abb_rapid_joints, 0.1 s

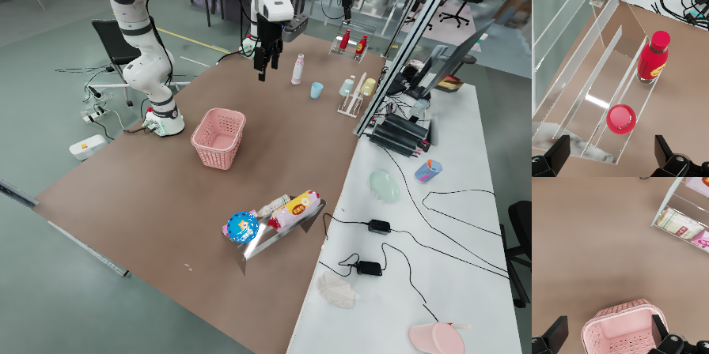R joints 3 1 -4 -86 1 90 2, 567 -522 498, 7 0 -100, -2 -100 0, 88. L joints 25 14 9 -112 -10 149 16, 591 915 261, 36 17 -92, 42 -91 -1, 88. Camera 838 -1155 884, -20 54 -82, 89 44 8
T_ROB_R: MoveAbsJ [3.3,0.5,-3.9,-85.6,1.0,89.7,1.6], vmax, fine, tool0;
T_ROB_R: g_MoveTo 88.0;
T_ROB_L: MoveAbsJ [25.2,14.0,8.8,-111.6,-9.8,149.0,16.3], vmax, fine, tool0;
T_ROB_L: g_MoveTo 88.0;

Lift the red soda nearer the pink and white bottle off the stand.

T_ROB_R: MoveAbsJ [3.6,-1.5,-3.6,-88.8,2.2,92.2,-0.6], vmax, fine, tool0;
T_ROB_L: MoveAbsJ [25.2,15.1,8.7,-111.0,-10.2,149.6,16.4], vmax, fine, tool0;
T_ROB_L: g_MoveTo 72.9;
